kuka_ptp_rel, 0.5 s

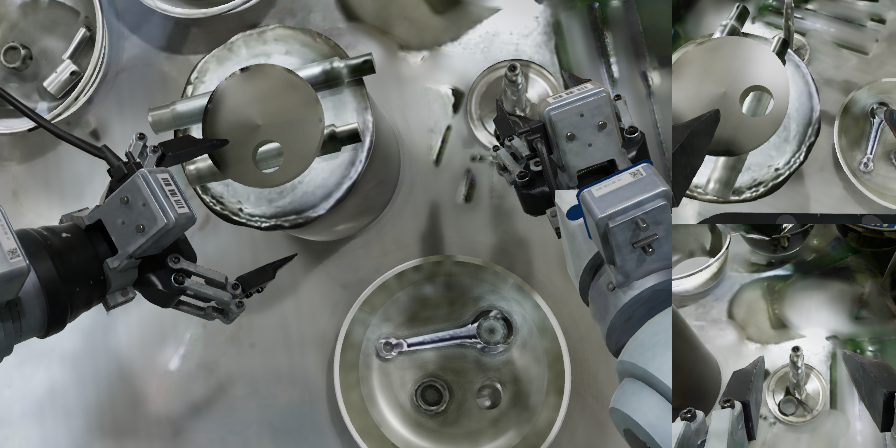R joints -42 27 -38 105 63 -5 22, 465 -208 207, 71 29 -65, 38 -93 0, 54. L joints 0 -38 77 -117 -68 20 -19, 376 -7 270, 38 -58 -73, -84 -54 0, 101. Camera 300 -194 880, 9 21 -97, 2 -98 -21

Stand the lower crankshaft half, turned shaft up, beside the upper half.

R: GRIP(55.4)
L: PTP_REL {A1 -0.04, A2 1.01, A3 -0.31, A4 3.35, A5 0.13, A6 -2.42, A7 2.70}
L: GRIP(101.4)
